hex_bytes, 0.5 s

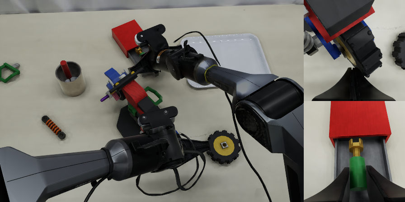R 11 690 515, -36 73 58, 85 1 52, 19. L 74 647 208, 18 95 26, 97 -22 13, 0. Camera 737, 3 88 47, 100 -4 0

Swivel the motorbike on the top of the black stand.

80080380380C80880EB2D8058067FE800800800FFF
